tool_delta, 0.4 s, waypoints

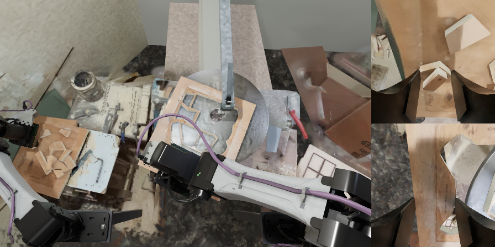R -13 713 78, -34 93 17, 41 -2 91, 57. L -685 1036 252, 4 98 18, 96 1 -27, 45. Camera 1102, -1 95 31, 100 1 0

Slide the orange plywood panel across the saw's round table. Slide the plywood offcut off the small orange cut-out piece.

R481485481509505485459 L500502499497501499455
